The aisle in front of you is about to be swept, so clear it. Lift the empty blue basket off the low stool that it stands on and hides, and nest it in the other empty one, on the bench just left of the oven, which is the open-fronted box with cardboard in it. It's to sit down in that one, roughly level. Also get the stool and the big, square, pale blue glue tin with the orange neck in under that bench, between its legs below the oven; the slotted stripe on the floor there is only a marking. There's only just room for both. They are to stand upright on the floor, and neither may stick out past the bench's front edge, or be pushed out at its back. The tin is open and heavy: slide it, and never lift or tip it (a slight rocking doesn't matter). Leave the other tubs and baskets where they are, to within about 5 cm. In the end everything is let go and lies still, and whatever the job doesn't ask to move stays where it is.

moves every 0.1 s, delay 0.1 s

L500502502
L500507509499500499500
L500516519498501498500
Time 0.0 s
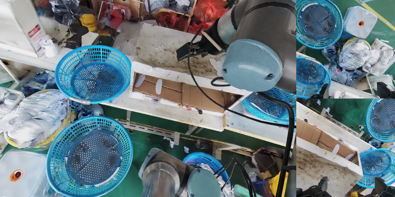C556 R546584348485587546406502466088 L374587289485589544405499469088

L499528532496501497500
L498541545494502495500
L496556556492503494500
L494572565491503492500
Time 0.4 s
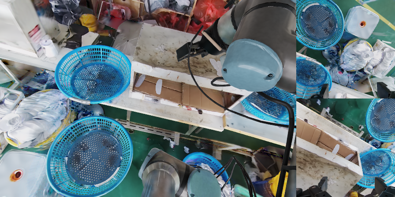C556 R546584348485587546406502466088 L374593296487590541405500470088

L490589570490504490500
L486606572490504489500
L488587554492503491500
L484600551492503490500
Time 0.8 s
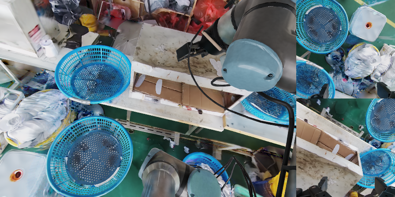C556 R546584348485587546406502466088 L372612312495594534404505473088

L482614546492502488500
L485593535494502490500
L482612532493502488500
L480628525493502486500
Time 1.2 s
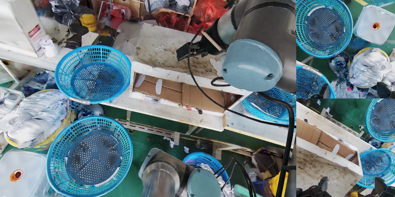C556 R546584348485587546406502466088 L368639324505596527404513474088

L483605518494501489500
L482623510494501486500
L482637500495501485500
L486611497496501487500
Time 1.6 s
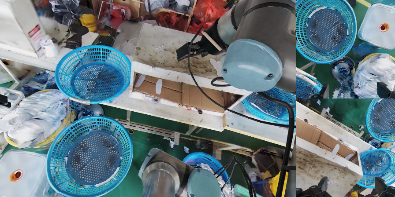C556 R546584348485587546406502466088 L364664329514596522405520474088

L488626486497501486500
L491634474497500484500
L494608476498500487500
L498618465498499485500
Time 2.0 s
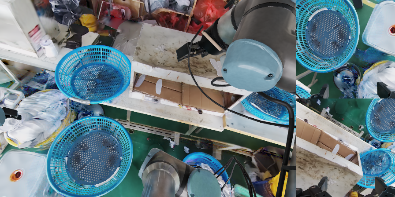C556 R546584348485587546406502466088 L360698326528594519409532474088

L503621455499499484500
L504596462499499488500
L509601452500498486500
L514601444500498486500
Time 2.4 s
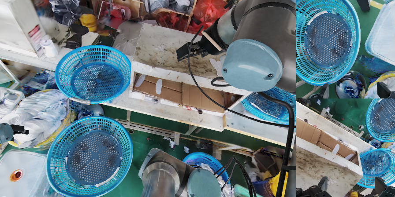C556 R546584348485587546406502466088 L360722318537591518413541473088

L520603436501497485500
L525600430502497485500
L528591430502497485500
L530578434503497487500
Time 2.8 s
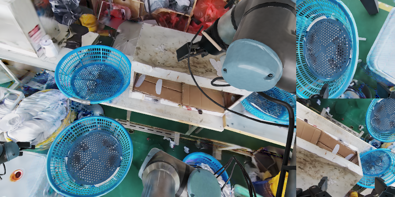C556 R546584348485587546406502466088 L365749302548585520420552471088

L528563442502497488500
L525549452502497491500
L519534465502498493500
L513521477501499496500
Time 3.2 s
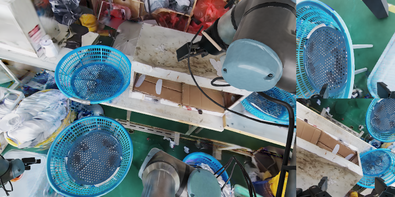C556 R546584348485587546406502466088 L371762290555581522425559471088

L508512487
L504506493
L502503496
L501501498
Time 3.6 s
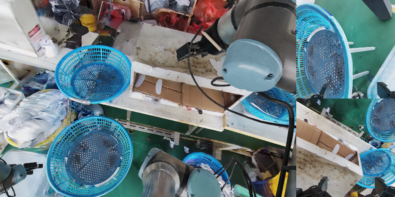C556 R546584348485587546406502466088 L373766285557579523427561471088

hold
hold
hold
hold
L503505502500500500472
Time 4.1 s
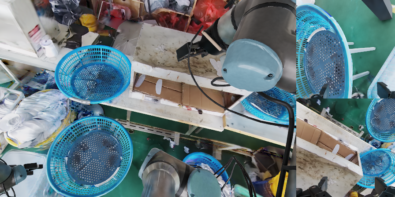C556 R546584348485587546406502466088 L373766285557579523427561471088

L507510503500500500472
L510514505500500500472
L512517506
L513519507500499500480
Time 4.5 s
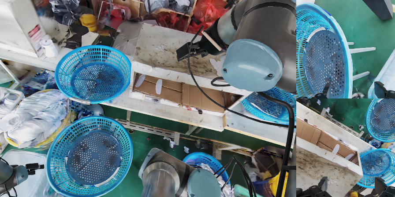C556 R546584348485587546406502466088 L375769286557579523427562471064

L513519507
L514520507
L512517506
L512517505
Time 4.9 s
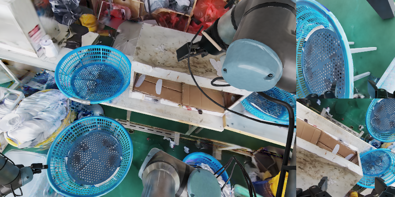C556 R546584348485587546406502466088 L378773287557579523427562470060

L511516505
L510515505
L510514505
L509513505
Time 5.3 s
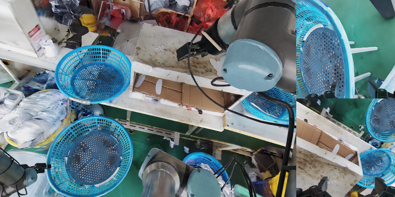C556 R546584348485587546406502466088 L380776288557579523427562470060

L508512504
L508511504
L507510504
L506509503
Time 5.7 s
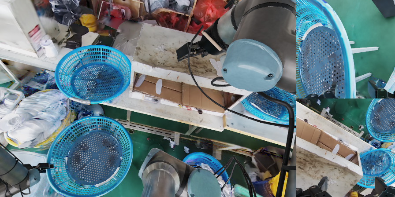C556 R546584348485587546406502466088 L382779289557579523427562470060

L506508503
L505507503
L505506503
L504506503
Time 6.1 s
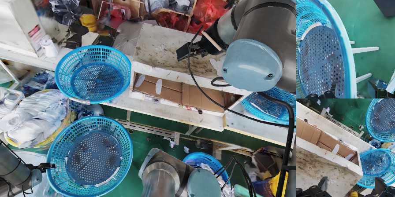C556 R546584348485587546406502466088 L384781289557579523427562470060

L504505503
L503505502
L503504502
L503504502
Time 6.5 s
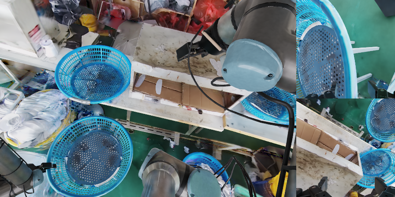C556 R546584348485587546406502466088 L385783290557579523427562470060

L503504502
L503504502
L502504502
L502503502
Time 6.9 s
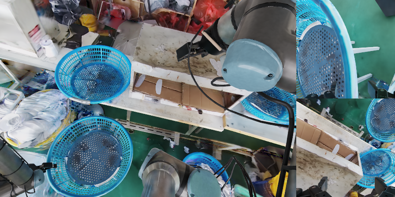C556 R546584348485587546406502466088 L385784290557579523427562470060

L501501501
hold
L500499501500500500460
L500499501500500500460
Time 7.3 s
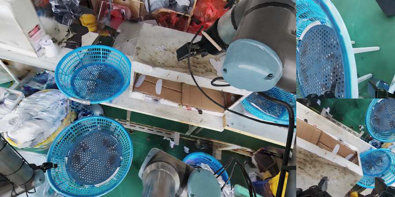C556 R546584348485587546406502466088 L386784290557579523427562470060

L500498501500500500460
L500497501
L500496501500500500460
L500496501501500500464
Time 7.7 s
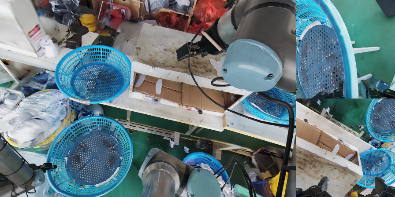C556 R546584348485587546406502466088 L386784290557579523427562470022

L500497501500500500478
L499498501500500500480
L499498501500500500483
L499499501500500500483
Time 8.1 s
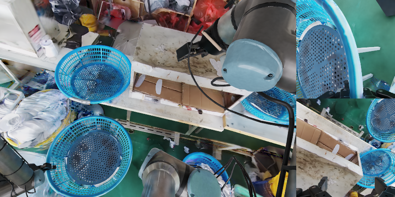C556 R546584348485587546406502466088 L386783290557579523427562470017

L499499501500500500483
hold
L491482498501500499490
L483465496502500497490
L469452491502500497490
L458445487502499497490
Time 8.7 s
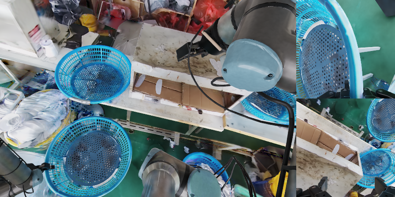C556 R546584348485587546406502466088 L383778289558578524428563470017

L449442483502498497490
L443442480501498498490
L439442479501497498490
L438443478501497498490
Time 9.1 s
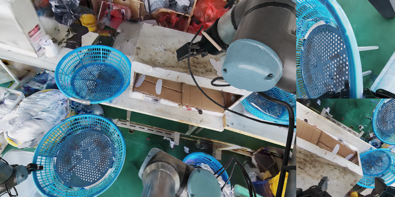C556 R546584348485587546406502466088 L372767286559577525429564470017

L437443477501497498490
L437443477501497498490
L436443478501497498490
L436443478501497499490
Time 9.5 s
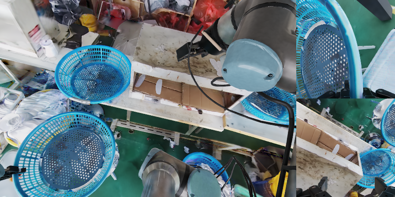C556 R546584348485587546406502466088 L355751280560575527432566469017

L438441478501497499490
L440439478501497499490
L452433479501496499490
L463426480501495499490
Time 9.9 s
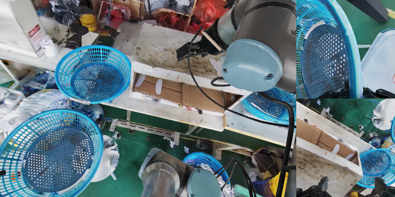C556 R546584348485587546406502466088 L342739276560575529433567467017

L478420482501494499490
L490416484500493500490
L499414486500493500490
L505412487500492500490
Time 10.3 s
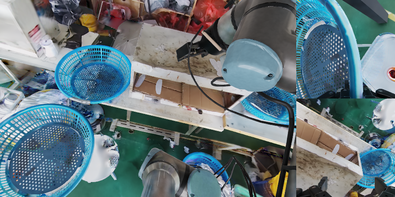C556 R546584348485587546406502466088 L335718271558574532435567464017

L508412491500492500490
L510412493500492499490
L512412498500492499490
L514413501500493499490
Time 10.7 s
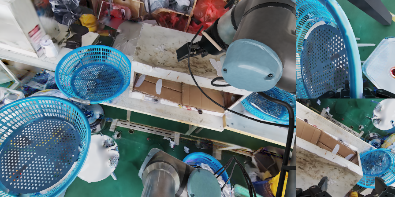C556 R546584348485587546406502466088 L337697268556574536437567460017

L515413504501493500490
L516413506501493500490
L512434506501494500490
L509455504500496500490
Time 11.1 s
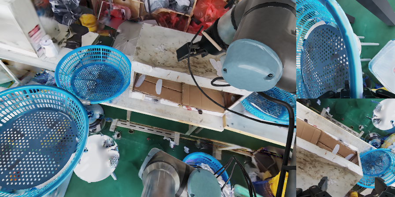C556 R546584348485587546406502466088 L340677269554574539440567457017

L506474503
L503487502
L502494502
L501497502
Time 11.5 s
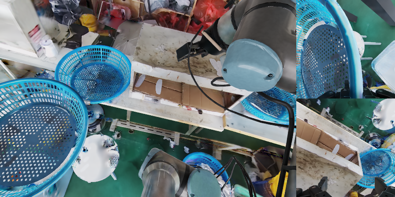C556 R546584348485587546406502466088 L341671269553574540440567455017

L500499502
L500499501
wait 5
L497501506
L491501524
L482502553498500501490
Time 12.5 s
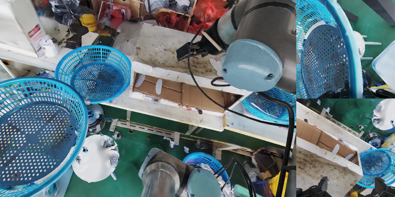C556 R546584348485587546406502466088 L341670271553574540440567455017

L475503589497500502490
L474504627496501503490
L480504609497501503490
L488506636497500504490
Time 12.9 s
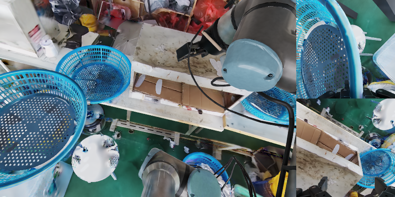C556 R546584348485587546406502466088 L335670292552576539439565454017

L495506603498500503490
L506508634
L508507604
L524510637
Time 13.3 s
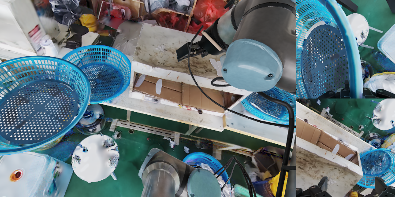C556 R546584348485587546406502466088 L334671317550578537438563453017

L522509606
L542512636
L536510604
L558513629501499500490
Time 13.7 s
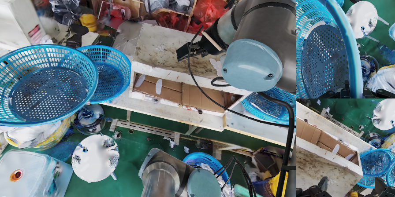C556 R546584348485587546406502466088 L340673346550578537437562453017

L548511598
L569514617502499499490
L555511588
L573514600502500498490
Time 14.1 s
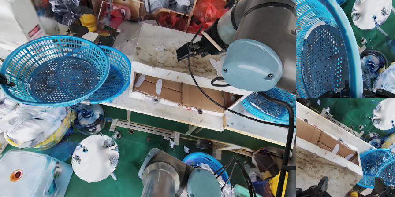C556 R546584348485587546406502466088 L352676373550578538438563453017

L583515600502500497490
L569512579
L569512572
L555509554
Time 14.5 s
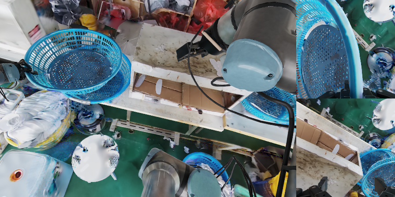C556 R546584348485587546406502466088 L370679395552576539439565454017

L539507537
L525505523
L513503512
L506502506
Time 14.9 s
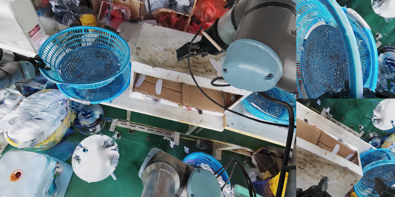C556 R546584348485587546406502466088 L380681405552575540440566455017

L503501503
L501501501
hold
hold
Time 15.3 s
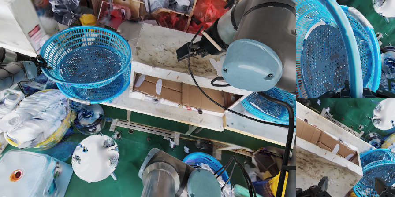C556 R546584348485587546406502466088 L382681407552575540440566455017

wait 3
L500506499
L500512499
L501517499
L502522499
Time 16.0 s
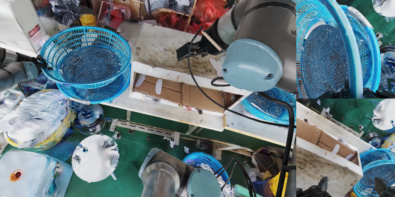C556 R546584348485587546406502466088 L381682406552576540440566455017

L502524499
L502525499
L502519500
L503520500
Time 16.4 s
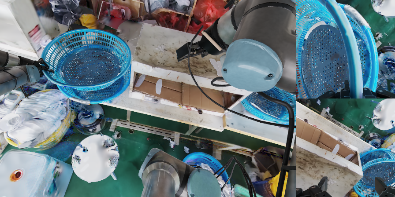C556 R546584348485587546406502466088 L382687406552575540440566455017

L503520500
L504522500
L504523500
L504523500
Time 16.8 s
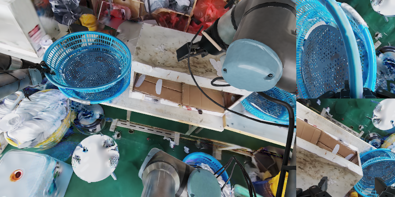C556 R546584348485587546406502466088 L382692406552575540440566455017

L503522499
L503520499
L503518499
L503516500
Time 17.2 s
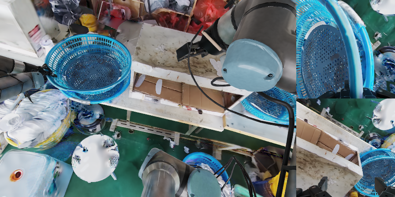C556 R546584348485587546406502466088 L383698406552575540440566455017

L503515500
L503514500
L503513500
L503511500
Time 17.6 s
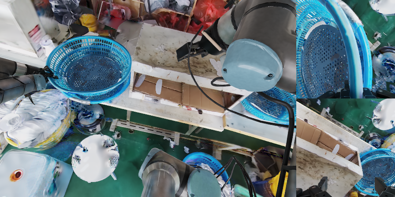C556 R546584348485587546406502466088 L383701406552575540440566455017

L503510500
L503509500
L502509500
L502508500
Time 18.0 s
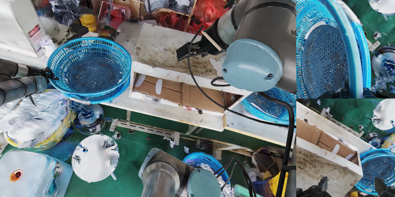C556 R546584348485587546406502466088 L384703406552575540440566455017

L502507500
L502507500
L502506500
L502506500
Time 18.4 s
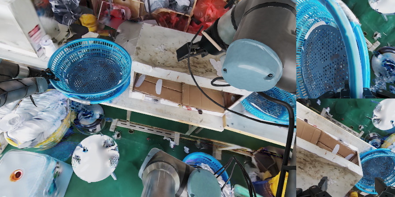C556 R546584348485587546406502466088 L384705406552575540440566455017

L502505500
L502505500
L502505501
L502505501
